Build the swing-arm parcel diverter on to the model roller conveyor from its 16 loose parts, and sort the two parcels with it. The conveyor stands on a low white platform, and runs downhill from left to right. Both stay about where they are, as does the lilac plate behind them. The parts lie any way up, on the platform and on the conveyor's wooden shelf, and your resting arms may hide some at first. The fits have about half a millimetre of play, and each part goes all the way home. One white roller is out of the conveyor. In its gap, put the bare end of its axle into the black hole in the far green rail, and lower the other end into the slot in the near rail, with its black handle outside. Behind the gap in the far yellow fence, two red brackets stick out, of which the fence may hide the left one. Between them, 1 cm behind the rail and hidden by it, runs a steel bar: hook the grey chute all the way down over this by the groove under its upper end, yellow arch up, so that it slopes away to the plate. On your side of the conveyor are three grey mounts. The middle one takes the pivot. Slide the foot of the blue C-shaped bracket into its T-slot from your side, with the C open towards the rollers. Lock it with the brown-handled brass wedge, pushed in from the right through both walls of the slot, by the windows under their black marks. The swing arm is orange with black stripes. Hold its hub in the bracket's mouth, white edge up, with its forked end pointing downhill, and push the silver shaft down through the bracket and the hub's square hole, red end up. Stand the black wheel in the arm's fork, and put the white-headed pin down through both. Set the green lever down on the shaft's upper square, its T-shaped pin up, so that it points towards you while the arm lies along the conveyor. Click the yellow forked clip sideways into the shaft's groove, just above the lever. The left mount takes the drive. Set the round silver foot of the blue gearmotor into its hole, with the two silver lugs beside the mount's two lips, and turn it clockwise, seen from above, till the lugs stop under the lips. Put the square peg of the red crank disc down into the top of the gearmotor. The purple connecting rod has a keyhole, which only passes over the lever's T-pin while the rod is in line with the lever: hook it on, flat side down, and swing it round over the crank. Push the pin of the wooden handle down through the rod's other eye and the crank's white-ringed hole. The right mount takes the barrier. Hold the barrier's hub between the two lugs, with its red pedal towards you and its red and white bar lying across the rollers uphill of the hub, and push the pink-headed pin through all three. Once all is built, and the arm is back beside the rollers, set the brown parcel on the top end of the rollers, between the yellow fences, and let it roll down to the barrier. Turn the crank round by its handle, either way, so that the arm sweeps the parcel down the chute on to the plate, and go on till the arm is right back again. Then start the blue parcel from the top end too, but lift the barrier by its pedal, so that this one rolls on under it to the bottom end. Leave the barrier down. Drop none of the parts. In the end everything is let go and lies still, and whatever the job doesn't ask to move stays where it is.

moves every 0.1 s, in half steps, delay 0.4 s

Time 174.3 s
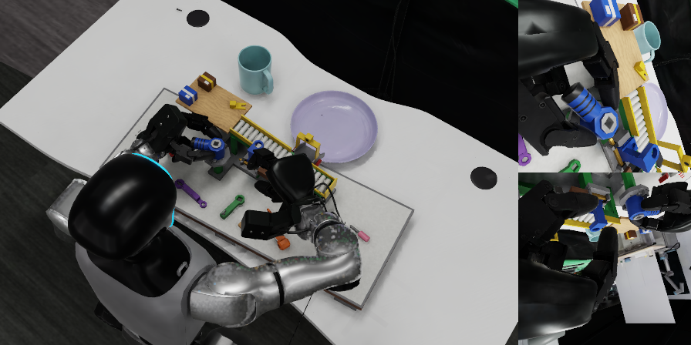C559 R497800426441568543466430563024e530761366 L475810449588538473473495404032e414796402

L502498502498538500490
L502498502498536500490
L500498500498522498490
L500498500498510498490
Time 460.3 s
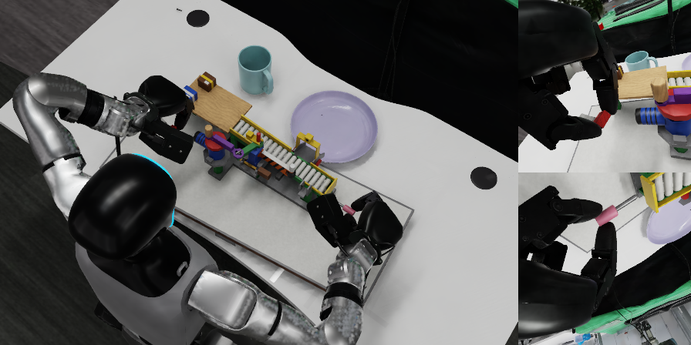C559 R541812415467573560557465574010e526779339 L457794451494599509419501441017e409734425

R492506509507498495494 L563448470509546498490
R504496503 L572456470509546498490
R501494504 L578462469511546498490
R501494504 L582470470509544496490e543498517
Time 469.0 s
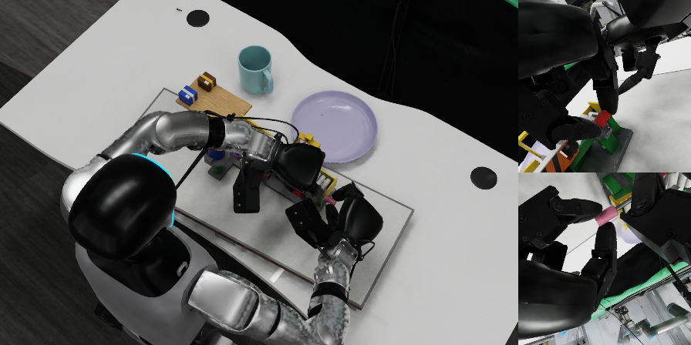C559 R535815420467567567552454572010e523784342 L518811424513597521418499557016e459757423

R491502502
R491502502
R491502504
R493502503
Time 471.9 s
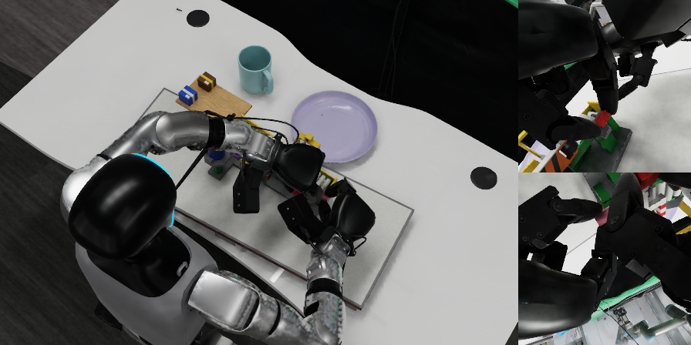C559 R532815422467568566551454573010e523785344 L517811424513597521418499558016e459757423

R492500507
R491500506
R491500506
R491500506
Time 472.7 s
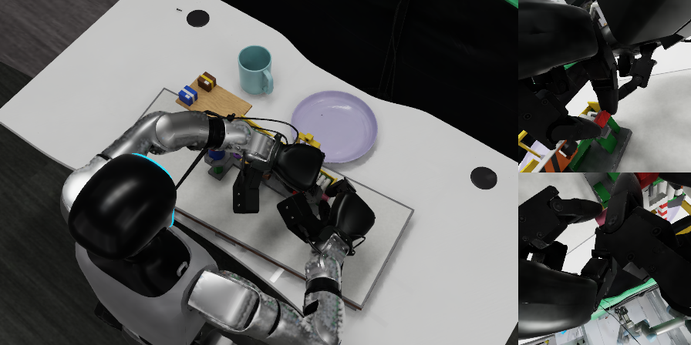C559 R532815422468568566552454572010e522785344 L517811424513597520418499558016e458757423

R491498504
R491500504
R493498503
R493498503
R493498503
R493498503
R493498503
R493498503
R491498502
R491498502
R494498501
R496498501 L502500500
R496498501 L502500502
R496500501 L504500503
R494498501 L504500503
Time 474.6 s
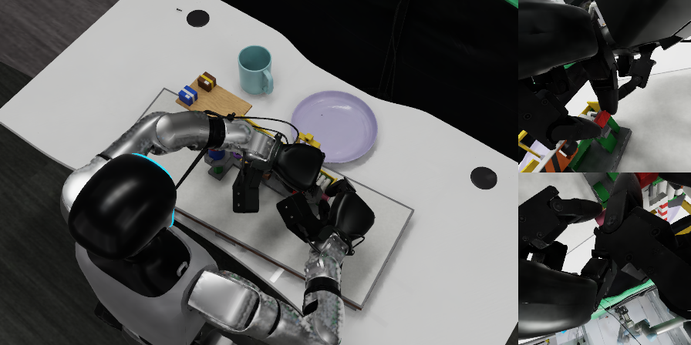C559 R532815422469568566552454572010e522785344 L517811424513597520419499558016e459757423

R493500503
R493498503
R493498503
R494500501
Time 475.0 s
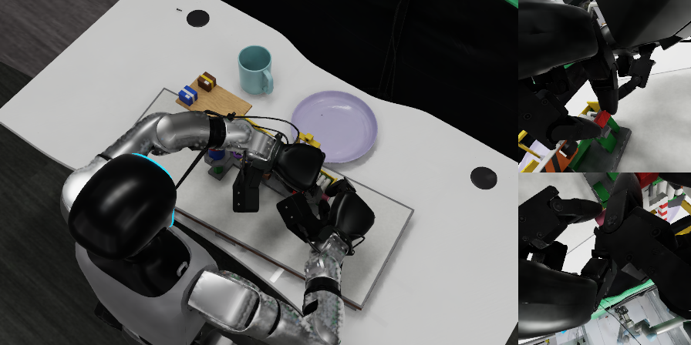C559 R532815422469568566552454572010e522785344 L517811424513597520419499559016e459757422

R494498501
R493498503
R493500503
R493500503
R496498501
R496498501
R493500503
R493500503
R493498503
R496498501
R493500503 L502498502
R491500504
R493498503
R491500504
R491498504
R491498504
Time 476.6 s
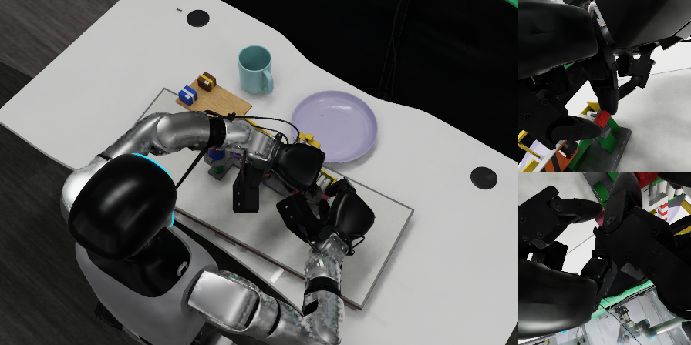C559 R532815422469568566552454572010e522785344 L517811424513597520419499558016e459757422

R491500502
R491500502
R493500503 L502498502
R491498504
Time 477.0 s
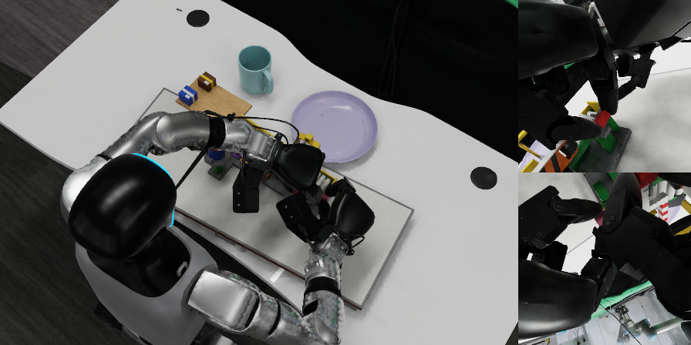C559 R532815422469568566552454572010e522785344 L517812424513597520419499558016e459757422

R491498504 L502498502
R491500502
R491498502 L502498502
R493498503 L502498502
R491498502 L502498502
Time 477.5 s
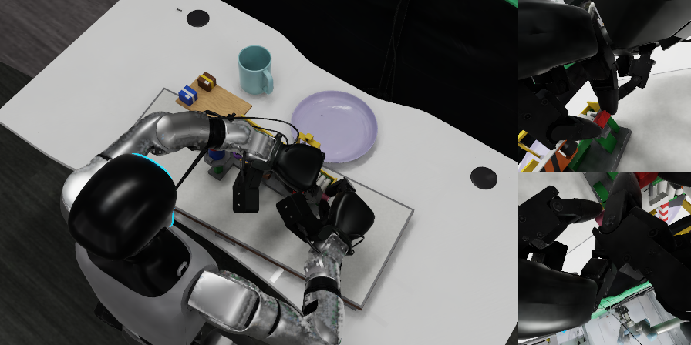C559 R532815422469569566552454572010e522785344 L517812424513597520419499558016e459757423

R491498504 L502498502
R491500502 L502498502
R496500499 L502498502
R500498498 L502498502
R503500495 L502498502
R503500495
R506500493
R508500493
R508502493
R508502493
R508504493
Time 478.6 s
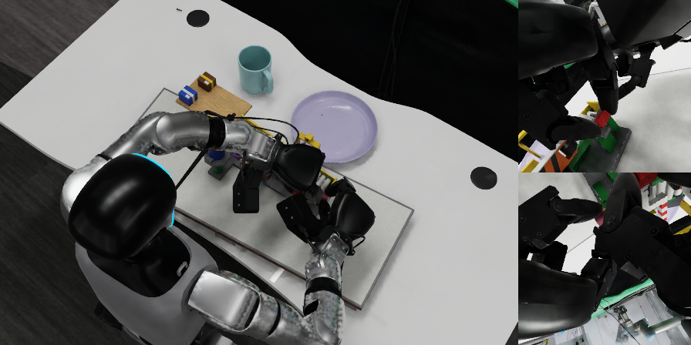C559 R532815422468568566551453572010e523785344 L517812424513597521419499558016e459757423

R508504493
R508504493
R508504493
R507504495
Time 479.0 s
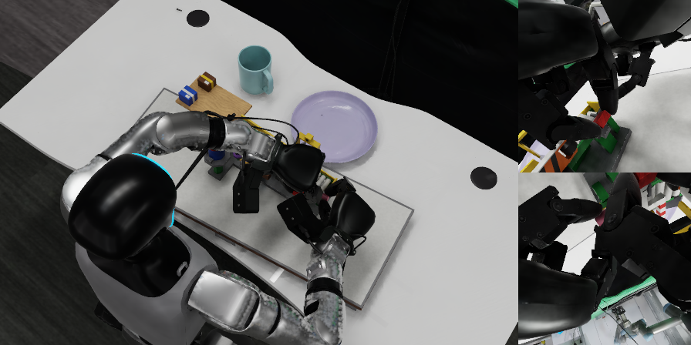C559 R532815422467567566550453573010e523785344 L517812424513597521419499558016e459757423

R507504495
R507504495
R507504495
R505504497
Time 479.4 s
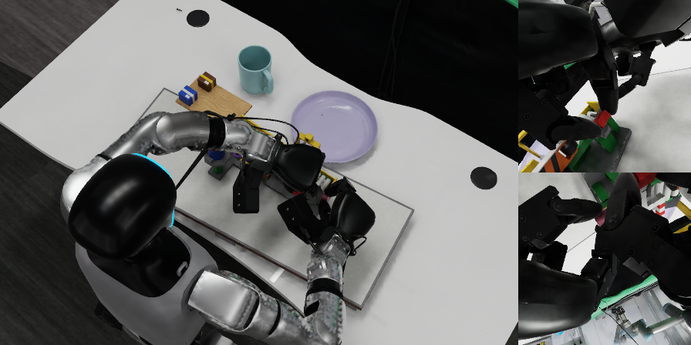C559 R532815422466567566550453573010e523784344 L517812424513597521419499558016e459757423

R505504497
R505504497
R505504497
R505504497
R502502498
R502502498
R502502498
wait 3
L500498500
R502502498 L500498502
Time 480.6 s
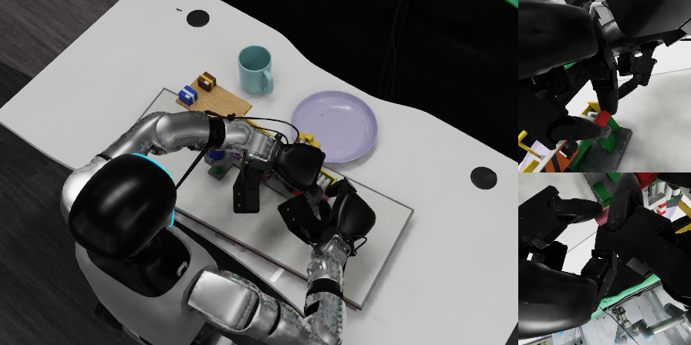C559 R532815422467567566551453573010e523784343 L518811424513597521418499558016e459757423

hold
hold
hold
hold
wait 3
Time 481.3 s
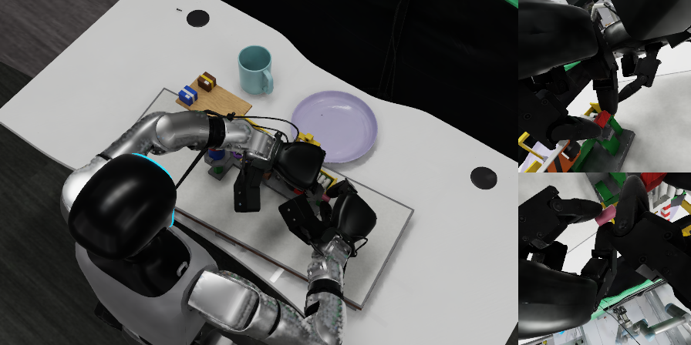C559 R533815421467568566551453572010e523784343 L518811425514597521418500557016e459757423

L498504498
L496504497
L498504498
L498504498
L498504498
L498504498
L498504498
L498504498
L498504500
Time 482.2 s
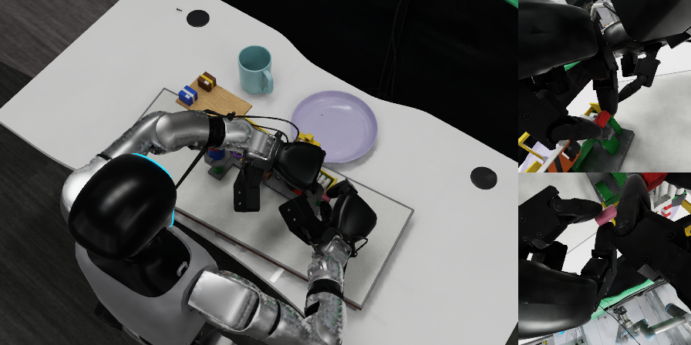C559 R533815421467568566551453572010e523784343 L518811425514597521418499557016e459757423

hold
L498504498
L498504498
L498502498
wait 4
R498500502
R495500503
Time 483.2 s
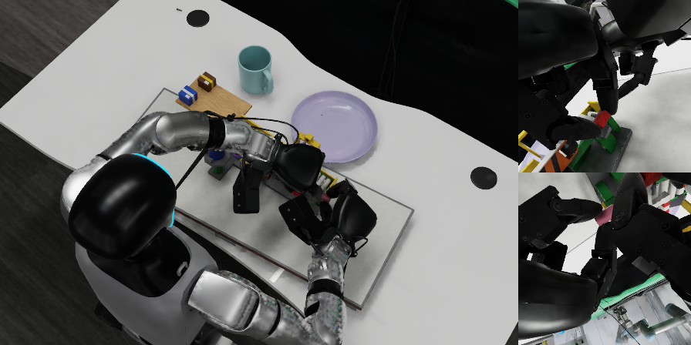C559 R533815421467568566551454572010e523784343 L518812424513597521418499558016e459757423

R495500503
R495500503
R497500504 L502496502
L502496502
L502496502
R498500502 L502496502
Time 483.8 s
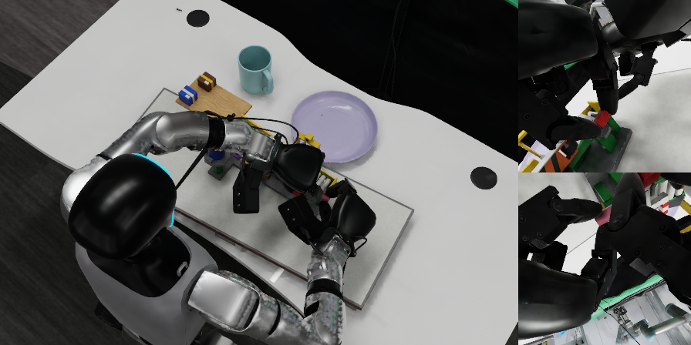C559 R532815421467567566551454572010e523785344 L518812424513597521418499558016e459757423

hold
R498500502 L502498502
R495500503
R495500503 L502500502
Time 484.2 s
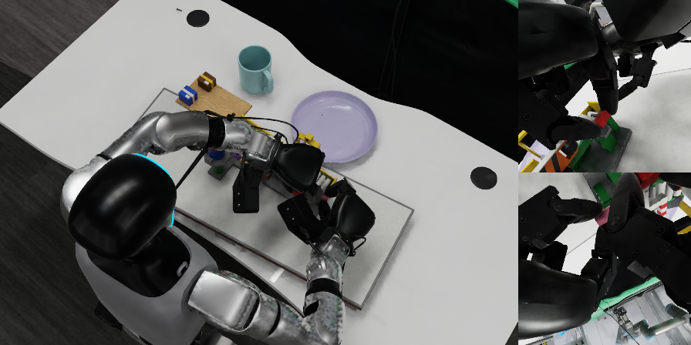C559 R532815422467567566551454572010e522785344 L517811424513597520418499558016e459757423

R493500505
R493498505
R493498503
R493498503
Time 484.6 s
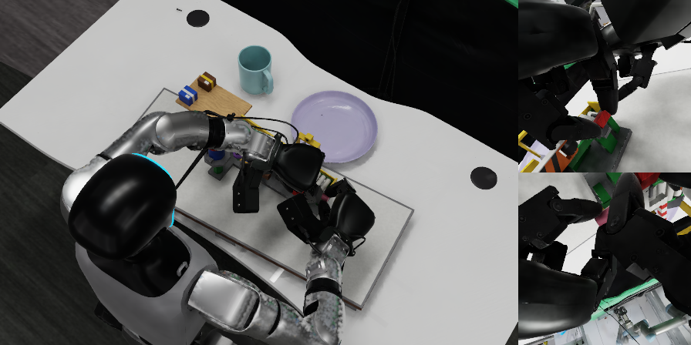C559 R532815422468567566551454572010e522785344 L517811424513597520418499558016e459757423

R493498503
R493498503
R493498503
R493498503
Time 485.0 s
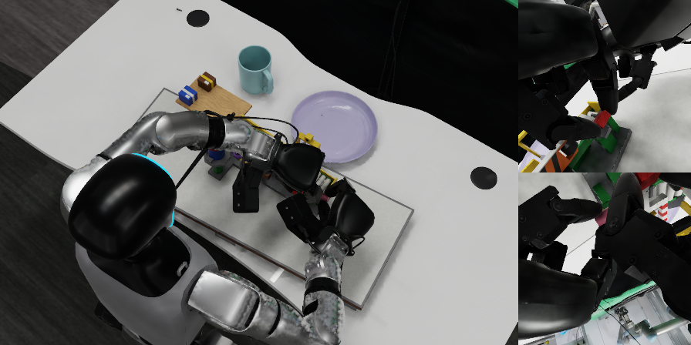C559 R532816422468568566552454572010e522785344 L517811424513597520419499558016e459757423

R493498503
R493498503
R493498503
R493498503
R495498503
R495498503
R496498501
R496498501
R496498501
R496498501
R498498502
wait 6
L500500500
R498498502 L500498500
R496498501 L502500500
R496498501 L502500502
R496498501
R495498503 L502502502
R495498503 L500502500
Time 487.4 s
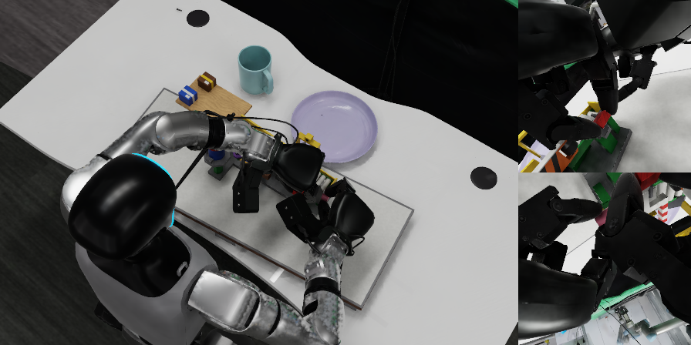C559 R532816422469568566552454572010e522785344 L517811424513597520418499558016e459757423

R498498502
R498498502 L498500498
R498498502
R498498502 L500500500
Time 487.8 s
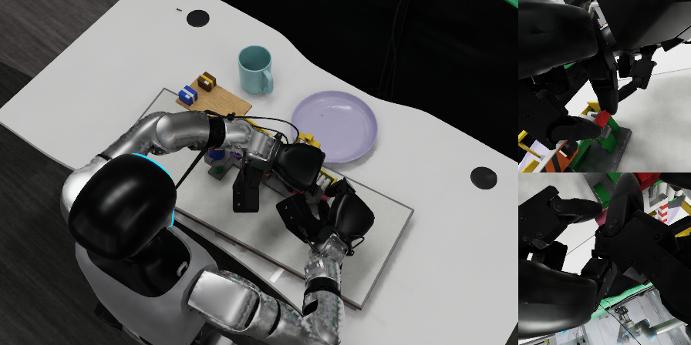C559 R532816422469568566552454572010e522785344 L517811424513597520419499558016e459757423

R495498503
R495498503
R495498503
R495498503
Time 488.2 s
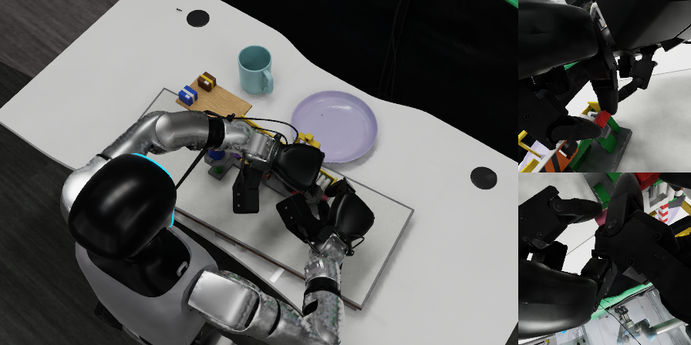C559 R532816422469568566552454572010e522785344 L517811424514597521418499557016e458757423

R495498503
R495498503
R495498503
R496498501
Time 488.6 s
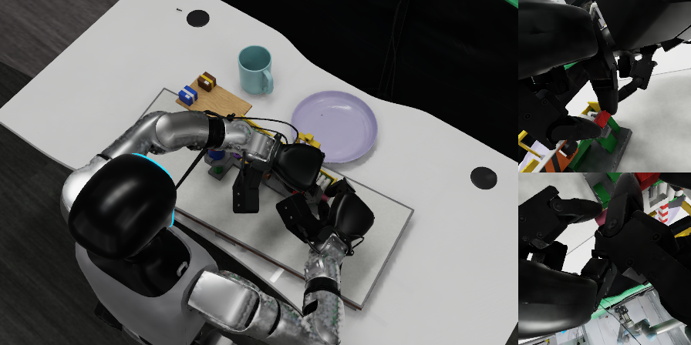C559 R532816422469568566552454572010e522785344 L517811424513597521418499558016e459758422

R496498501
R495498503
R495498503
R495498503
R496498501
R496498501
R495498503
R495498503
R496498501505498497494 L502498500493500503490
R495498503511498494494 L502498502489500506490
R496498501514498491494 L502498502486498507490
R496498501516496491494 L502498502489498506490
R496498501514496493494 L500500500501498496490
R496498501511498494494 L500502500512498490490
R496498501507498495494 L498506498519498486490
R496498501 L498506498521500486490
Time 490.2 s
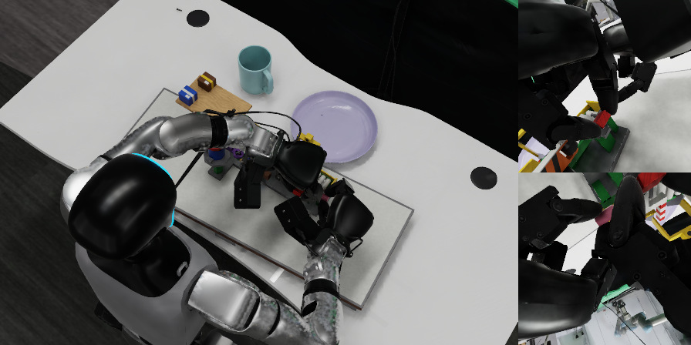C559 R532816422472566570549447569010e522786344 L518811424509598515419499558016e460758422

R496498501497498504494 L500504498514500491490
R496498501492498507494 L500502500507500495490
R496498501490498510494 L502500500495500503490
R496498501492498511494 L502498502488500508490
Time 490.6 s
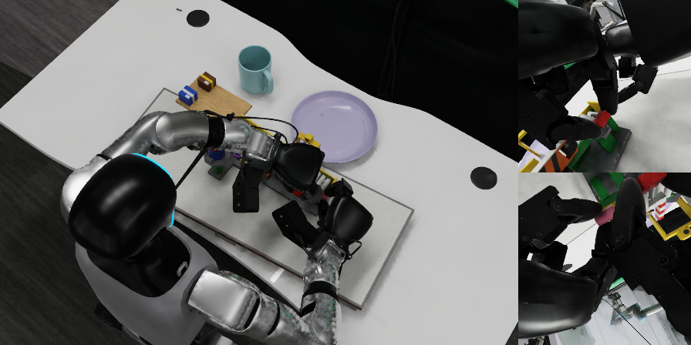C559 R532816422474563573547442567010e521786344 L517812424516596522418500557016e458757423

R496498501499498504494 L502496502486500509490
R496498501509498498494 L502496502486498507490
R496498501509498496494 L502498502491498504490
R496498501505498497494
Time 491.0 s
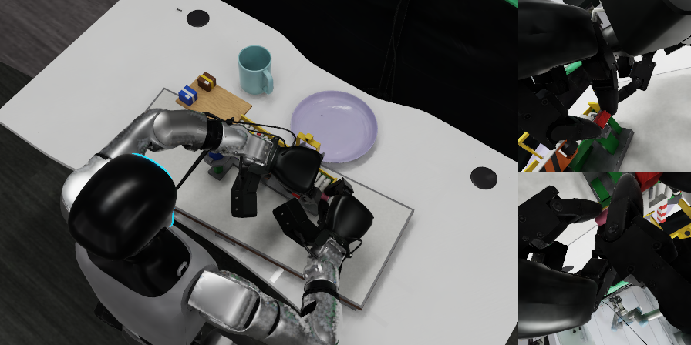C559 R532816422472566570549447570010e521786344 L517812424515596523419499558016e458757423

hold
hold
R496498501
R496498501
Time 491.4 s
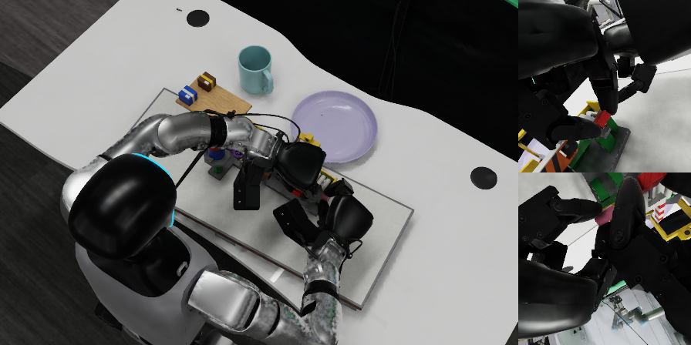C559 R532816422473565571548445568010e521786344 L517811424511598518419499559016e459758422

hold
hold
hold
hold
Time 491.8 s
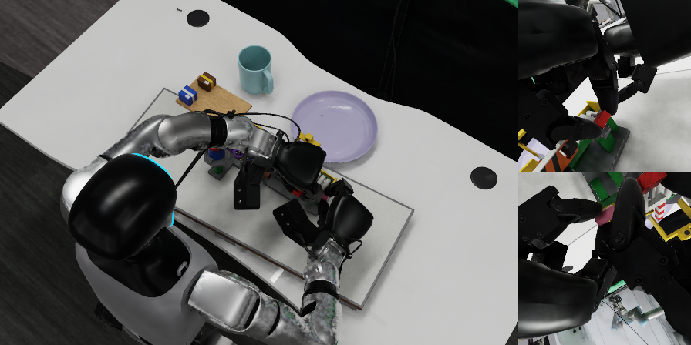C559 R532816422473565571548445568010e521786344 L517811424511598517419499558016e459758422

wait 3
L500500500500500498518
L500500500500500498518
L502492502500500500515
L501486496498504502510
L504468499498504502507
L510452502498504500506
R505500497 L509462498496504499505
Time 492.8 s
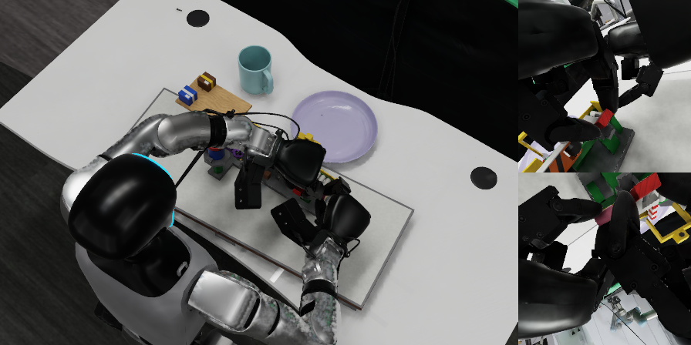C559 R530815423471564571548445568010e521786345 L518811426512598519417499556022e459758422

R507502497 L505482487494506499505
R507502497 L503494484496506499505
R509502498 L504496482496506499505
R509502498 L503496484496506499505
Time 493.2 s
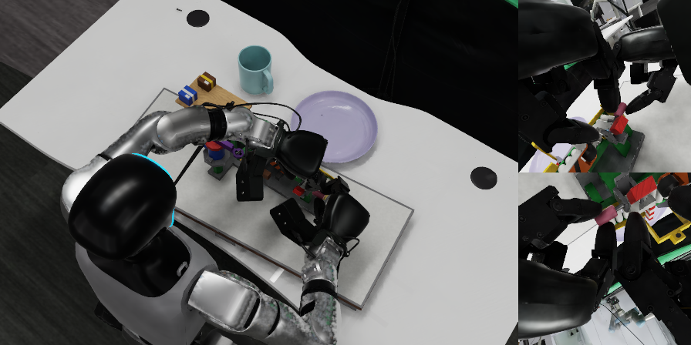C559 R530815423470563571547445569010e521786345 L518805428511597520417498555025e459756422

R507502497 L503496484496506499505
R507502497 L503496486496504499505
R507502497 L502496492
R507502497 L501498494
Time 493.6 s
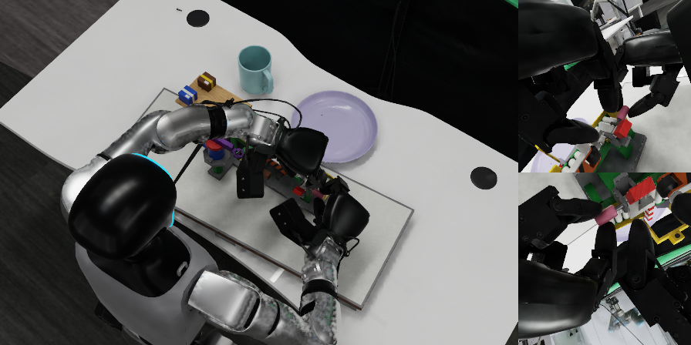C559 R529815423470563571547445569010e521786345 L518805428511597519417498555025e460755422

R504502499
R504502499
hold
hold
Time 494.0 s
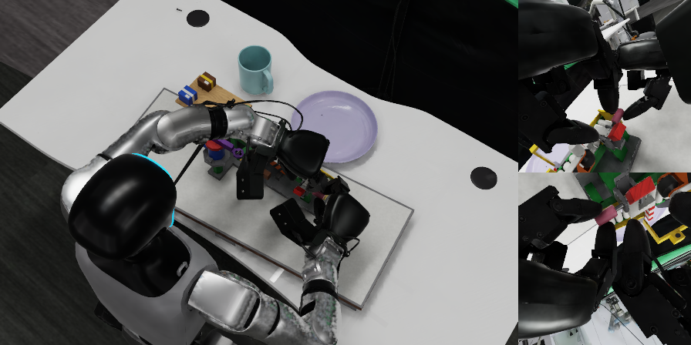C559 R530815423470563571547445569010e521786344 L519805426511598517418499557025e460755422

hold
R500500500
R498500502498504498494
R493500503496506497494
R491498504497506495494
R489498506
R486498507
R484498509
